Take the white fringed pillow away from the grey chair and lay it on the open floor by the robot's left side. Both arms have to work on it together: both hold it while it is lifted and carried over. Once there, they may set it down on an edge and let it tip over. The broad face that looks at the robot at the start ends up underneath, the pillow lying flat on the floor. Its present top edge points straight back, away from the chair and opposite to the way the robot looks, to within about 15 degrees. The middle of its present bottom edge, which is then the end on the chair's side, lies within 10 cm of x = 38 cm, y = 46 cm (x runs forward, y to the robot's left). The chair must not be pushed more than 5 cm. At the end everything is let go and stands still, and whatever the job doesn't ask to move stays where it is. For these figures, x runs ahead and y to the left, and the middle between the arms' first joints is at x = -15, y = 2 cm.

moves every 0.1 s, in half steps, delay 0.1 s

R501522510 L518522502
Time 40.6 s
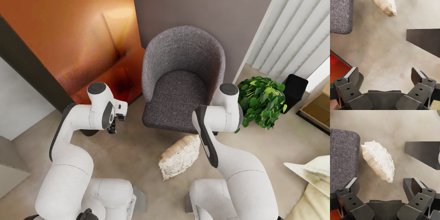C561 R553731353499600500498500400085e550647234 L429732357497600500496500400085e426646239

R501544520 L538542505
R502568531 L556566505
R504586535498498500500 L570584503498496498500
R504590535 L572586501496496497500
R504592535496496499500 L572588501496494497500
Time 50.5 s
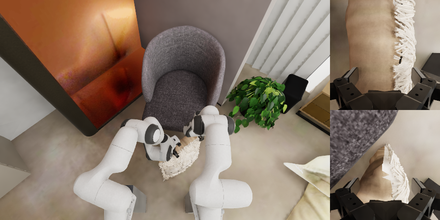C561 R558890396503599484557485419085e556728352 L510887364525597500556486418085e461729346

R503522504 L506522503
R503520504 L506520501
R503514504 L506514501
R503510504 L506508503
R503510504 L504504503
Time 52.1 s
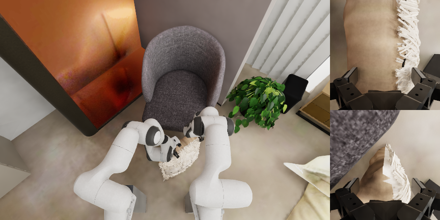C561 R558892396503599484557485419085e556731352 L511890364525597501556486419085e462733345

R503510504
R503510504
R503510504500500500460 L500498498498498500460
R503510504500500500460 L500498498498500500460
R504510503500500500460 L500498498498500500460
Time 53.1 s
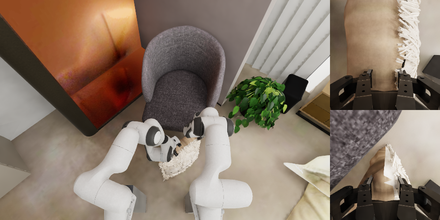C561 R558893397503599484558486420031e556732352 L511890364525597501558486420028e462733345

R502494500498500498473 L500498500498500500476
R504494499498500498477 L500498500498500500478
R504494499498500498478 L500498500498500500478
R504494499498500498478 L500498500498500500478
R504494499
R504494499
R504494499
R504494499
R502486498 L498492498
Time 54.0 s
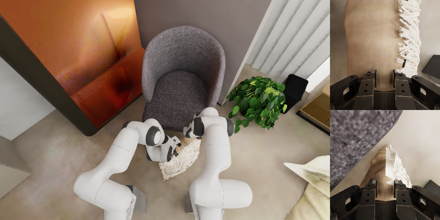C561 R558893397502599485558486420022e556732352 L511890364525597500558485420022e462733345

R501480496 L498484498
R499466492 L497470494
R497452490 L495456491
R496438485 L492444487
R494430481 L490434485
R494438483 L490444485
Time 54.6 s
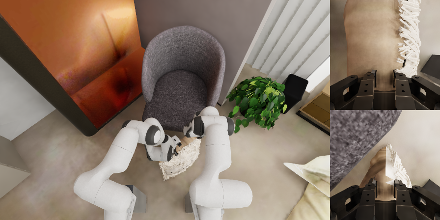C561 R558891397503599484558486420022e556729352 L511888364525597500558485420022e462731346

R494450483 L490456487
R494464485 L489470489
R494472485 L489478489
R495478489 L491484491
R497480492 L493486493
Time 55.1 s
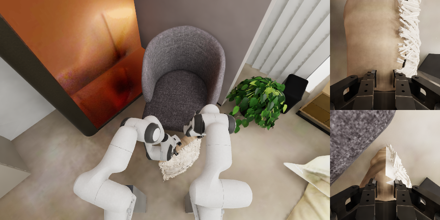C561 R558886396503599483558485420022e556724352 L511883362525597498558484420022e461726347

R497480494 L493488495
R499480494 L492488497
R499480494 L492488497
R499480494 L494488497
R499480496 L494488497
R499480496 L494488499
R501482496 L494490499
R501484496 L496490499
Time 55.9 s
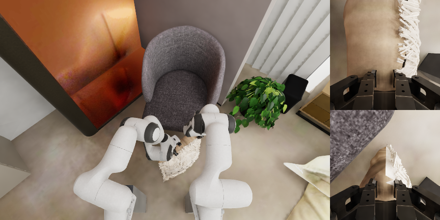C561 R557886395503599483558485420022e555724353 L510882362525597498558484420022e461725347

R501486496 L496492499
R503488496 L496494499
R503490496 L498496500
R504492497
R504494497
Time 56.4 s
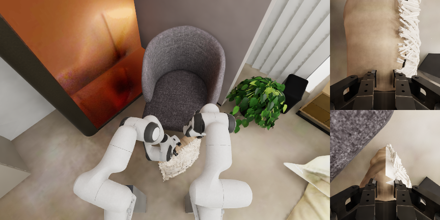C561 R557884395503599484558485420022e555722353 L510881362525597499558484420022e461724347

R502496498
L496502503
L496502503
L496502503
L498502502
L498502502
R483500492500508500490 L471502504502508500490
R466500483500512500490 L447502507502512500490
R443500476500516500490 L420502508502518500490
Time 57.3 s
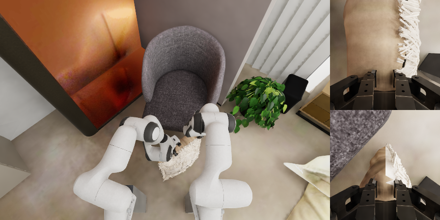C561 R557884394503599484557485419022e554721353 L509881361525597500557485419022e460724347

R427502474500520502490 L402502509500520500490
R425502474500520502490 L400500511500520500490
R421502473500520502490 L398500511500520500490
R421500473499520504490 L398498511500520502490
R419500471499520504490 L398496511500520502490
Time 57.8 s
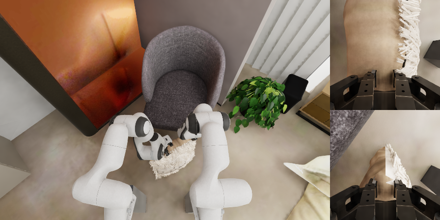C561 R544884390503599484547484413022e547720353 L493882363526597497548485414022e447724352

R440500478499516504490 L422496508500516502490
R438500478499516504490 L420496508500516502490
R435502475499516504490 L418496509500518502490
R425502474499518504490 L406496512500520502490
R438502478499514504490 L422496510500516502490
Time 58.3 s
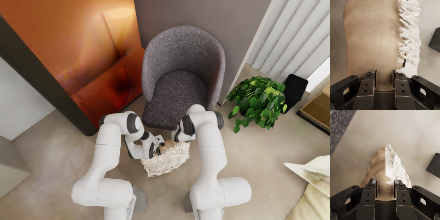C561 R531883387501599485539485409022e539719352 L478882364525597496540486409022e435722354

R432502479501514504490 L416496509502516502490
R428502478501514504490 L412494509502516502490
R418502477503516504490 L404494512503518504490
R434502481503514504490 L422494510502514502490
R430502481503514504490 L418494509504516503490
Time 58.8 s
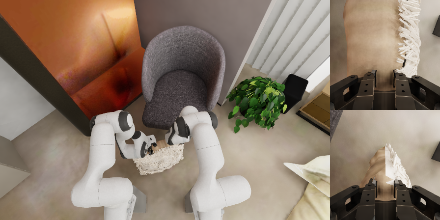C561 R518883384499599486532487406022e532719350 L463881365524597496533488406022e424721355

R428500480505514505490 L414494511506516503490
R418502481507516507490 L406494512507516505490
R433502485507512507490 L422494510505514505490
R427502486507512507490 L418494509507514505490
R423502486509512505490 L414494511510514503490
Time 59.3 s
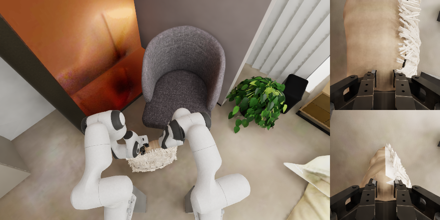C561 R504882380497599490525491404022e524718348 L449880366522597497526491404022e415719354

R413502487511512506490 L403496514512514504490
R429504489509510505490 L420498512510512503490
R423508488511510506490 L414500509510512503490
R421510490511510506490 L412502513512512504490
R412512491515512506490 L403504516516514504490
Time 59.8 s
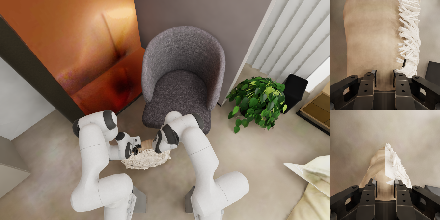C561 R491881378495600496519497402022e515718344 L434880367521598502520497402022e405718352

R428514493511510506490 L420504514512512504490
R422520494513510506490 L415508515513512506490
R420524498515510506490 L411512517515512506490
R411528500517510506490 L402516521517512506490
R427530503516508504490 L421518520516510504490
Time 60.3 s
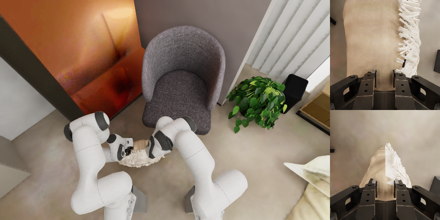C561 R476881375493600504513505401022e505720338 L420879368520598508514505401022e395719348

R423536506516508504490 L417526521516510504490
R420542508518508502490 L414532525518510502490
R414546509520510503490 L408538528522512503490
R430546509518508504490 L424536524518510502490
R428552509518506504490 L422542522520510503490
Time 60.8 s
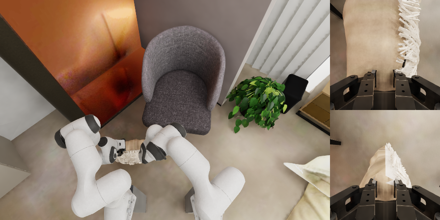C561 R462882374492599513509513401022e495724329 L404880369519597515510513401022e384721343

R430558511518506504490 L424546522520508505490
R433558515520506505490 L428548527520508505490
R437558516518506504490 L432546527518508504490e448564451
R456550514514504504490 L451538522514508504490e461552461
R466550516510502503490 L461538521512506502490
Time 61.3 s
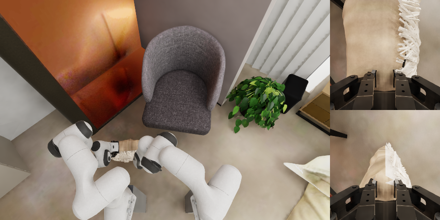C561 R449886374491597522506522403022e486733319 L392884370518596523507522403022e374727336

R474550517508502503490 L469538520510504501490
R478550517506502503490 L473538521508504501490
R480550514 L475538519506506503490
R483548510 L478536517506506503490
R485546508502504500490 L478534515504506503490
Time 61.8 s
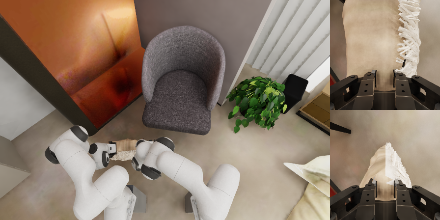C561 R444889376490596526507527404022e484739314 L387887371517595527508526404022e369732330

R485544508 L480532516504506501490
R485542506502504500490 L480532516504508501490
R489540505 L482530512504508501490
R494538503 L489526511504506501490
R500536502 L493522509502506502490
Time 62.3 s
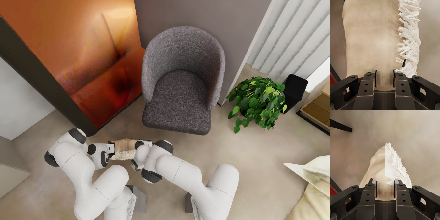C561 R441891377491596528507528404022e484743311 L384890372517594528508527404022e367734328

R502532502 L496520512502506502490
R504530503 L498518512502508502490
R504530503 L498518512502508502490
R504530503 L499518510502508502490
R504530501 L499518510502508502490
R506530501 L499518510502508502490
R506530501 L499518510502506502490
R506530501 L499518510502506502490
R504528501 L499516508502506502490
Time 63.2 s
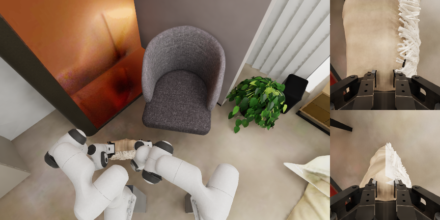C561 R440892377491596528507529404022e484745310 L383890372517594529508528404022e367735327

R504528501 L497514508502506502490
R502524500 L497512508502506502490
R502522502 L497510508
R502520502 L497508508
R502520502 L497508508
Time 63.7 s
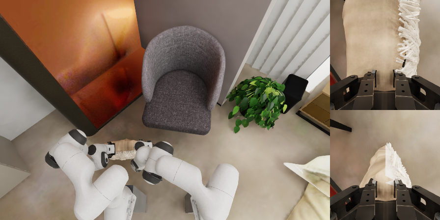C561 R440893377490595528506529404022e484746310 L383891372517594529507528404022e367736327

R504518503 L497508508
R502518502 L497508506
R502516502 L497506504
R502516502 L496506503
R502516502 L496506503
R500516502 L496506503
R502516502 L496506503
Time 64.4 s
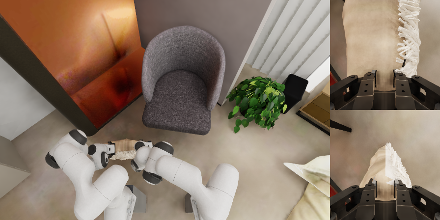C561 R441894377490595528505529404022e485746310 L384892373518594529506528404022e367737327

R502516502 L496504503
R502514500 L498504502
R502512500 L498502502
R502512500
R502510500
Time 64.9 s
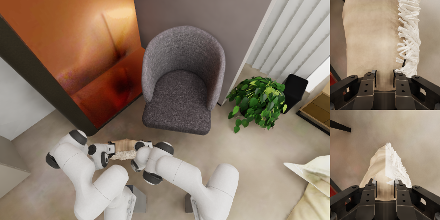C561 R441894377490595528505529404022e485747310 L383892373518594529505528404022e367737327

R502510500
R502510500
R502510500
R502510500
R502510500
R504510501
R504508501
R506506501
R506506501
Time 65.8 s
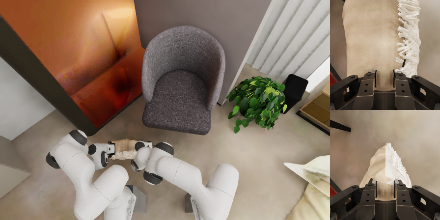C561 R440895377490595528504529404022e485748310 L383892373517594529505529404022e368738327

R506506501
R506506501
R506506501
R506504499498498500540
R506502499498498500540 L500498498
R508490497498498500540 L500498500
R505478493498498500540 L502498502
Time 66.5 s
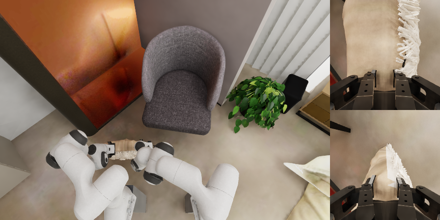C561 R441895377490596528504528404036e485748310 L383893373517594529504529404022e368738327

R510450485496498499540 L501500506
R517422480494496501537 L503502508
R530402484492496501528 L502502512502498498490
R540390485490496503519 L502504516
R545392484490496503511 L502506518504498499490
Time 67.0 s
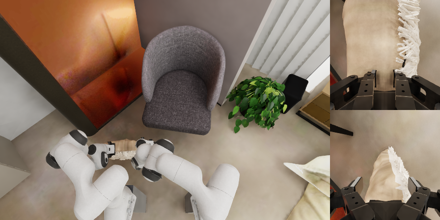C561 R445890379491596527503528404079e485741314 L383893373517594529504529404022e368738327

R554398485488494502500 L503508521506498499490
R561406484488494502500 L507508523506498499490
R560414486488492502500 L509510525508498497490
R564420490490492503500 L509510527508498497490e496526485
R564424492489492505500 L510512532510498497490
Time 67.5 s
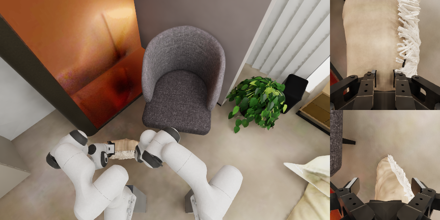C561 R458877384493597522501522402085e490724325 L382893374517594530503530405022e368738327

R557428493489492505500 L510512532510496497490
R559430494489490507500 L510512532510494497490
R559432496491490507500 L508514531510494497490
R555436495491490507500 L508514531510494497490
R555436495491490505500 L508512531510494497490
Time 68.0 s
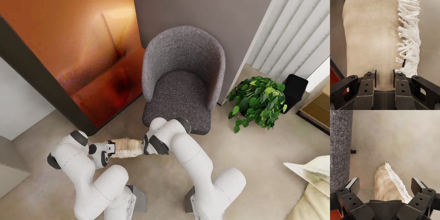C561 R473870388493598516501516401085e501714335 L382893376516593532502532405022e368740327

R549440492493490505500 L506512529508494497490
R540444489493490505500 L507512527508494497490
R524450483493490505500 L507512525508494497490e491528479
R515454482493490505500 L507512521508494497490e491526479
R507458479495490505500 L506510519507494495490
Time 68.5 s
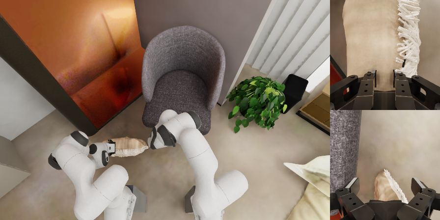C561 R487865392493599513501514401085e511707341 L382894378516593533501534406022e368741326

R501460480495490505500 L506510517505494495490
R497464479497490506500 L506508517504492497490
R494464481497490506500 L506506517503492496490
R492466481497490506500 L508506517503492496490
R492466483497488506500 L508506517503494496490
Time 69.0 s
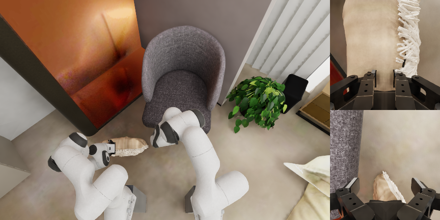C561 R492863393493599512500512401085e515705342 L382894379516592535501535406022e367743324

R492466483497488506500 L508506517503494496490
R488468482497490506500 L508506517503494496490
R483468480497490506500 L506506517503492496490
R477470479497490506500 L506506517503492496490
R475472479497490506500 L506506513503494496490
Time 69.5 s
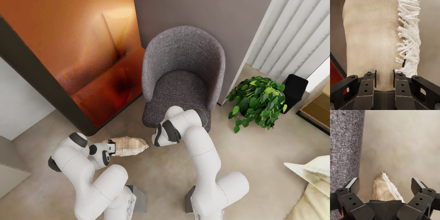C561 R494862393493599512501512401085e517704343 L382895379516592535502535407022e367743324

R475472479497490506500 L505506511503496496490
R475472479497490506500 L505504509
R474472480497490506500 L505504509
R474472480497490506500 L505504509
R476472481499490506500 L505504509
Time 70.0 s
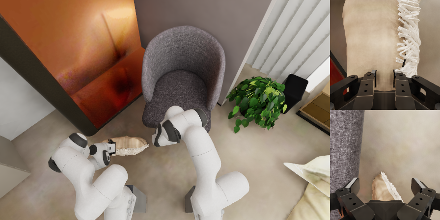C561 R494862393493599512501512401085e517703343 L382895380517592536502536407022e367744324

R476472481499490506500 L505504509
R476472481499490506500 L505504507
R476472481499490506500 L504502503
R476472483499490506500
R480474485499492506500
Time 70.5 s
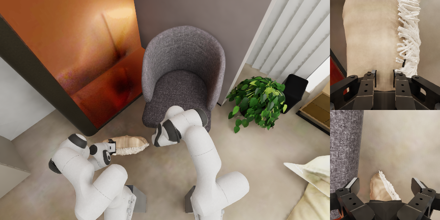C561 R493861392492599511502511401085e517703343 L383895381517591537504537407022e367745323

R487480490499494504500
R495488493
R497494496
R495496495
R495496495
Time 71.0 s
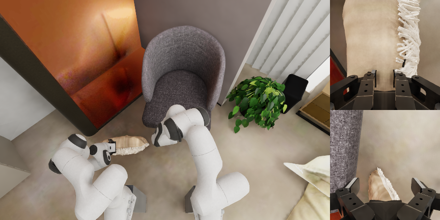C561 R492859391490599510504511401085e519701343 L383895381517591537505537407022e366745323

R493496495
R493496495
R493496495
R493496495
R492496497
R494496497
R498496500
R500496500
R500496500
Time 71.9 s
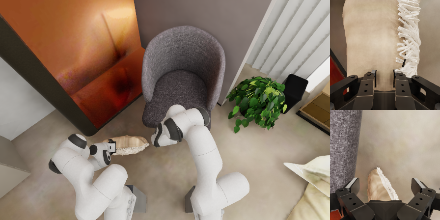C561 R491858391490599510505511401085e519700343 L383895381517591537505537407022e366745323

hold
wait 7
L500500498498500502540
L500502498498500502540
L501506490496500501540
L498508484494500501540
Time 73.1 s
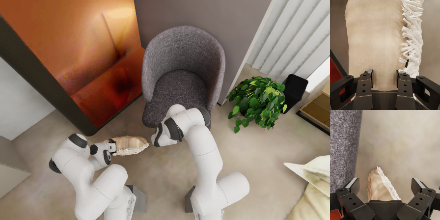C561 R491858391490599510505511401085e519700343 L384896381517592536505536407036e367745323

L496516471490500501540
L497520463488498500535
L498530455486498502526
L498536451486498502517
L499540449486498502508
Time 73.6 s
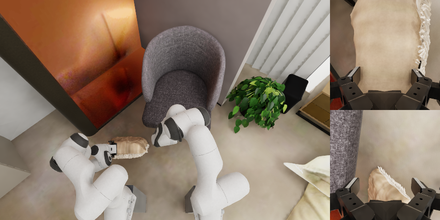C561 R491858391490599510505511401085e519700343 L385899375517594530505530405081e368745325

L500542452488498500500
L499538462492498501500
L498532471494496499500
L492512485
L489494492
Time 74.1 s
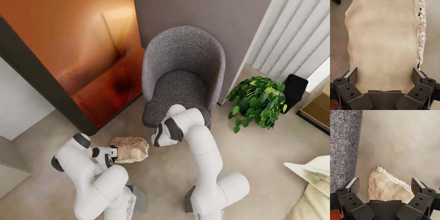C561 R491858391490599510505511401085e519700343 L386904366517596523504523403085e369746325

L483460494
L477430489498496502500
L470394486496496501500
L466370485492496501500
L466358485488496500500
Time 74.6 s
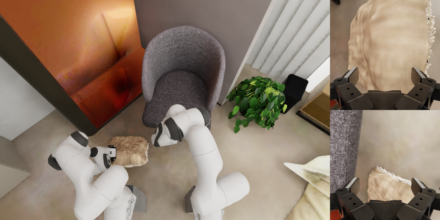C561 R491858391490599510505511401085e519700343 L384897365517596522504522403085e368739326

L468354484482496500500
L472366482478496499500
L474376482476496499500
L479396487478496499500
L485412492480494499500
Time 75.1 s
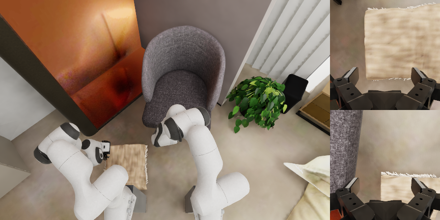C561 R491858391490599510505511401085e519700343 L377875365516598514503514401085e366715328

L493442493486494500500
L497468492490494499500
L499488492494494499500
L499498492496494499500
L499500494496494499500
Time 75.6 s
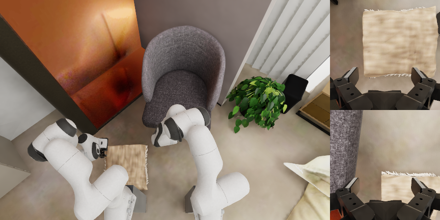C561 R491858391490599510505511401085e519700343 L376866364516598508503507400085e367704327

L496500497
L494500499
L494500501
L494500501
L494500501
L494500501
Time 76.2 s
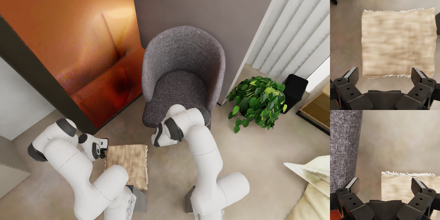C561 R491858391490599510505511401085e519700343 L377866363517598507504506400085e367704327

L494498503
L494500503
L494500503
L496502501
L496502501
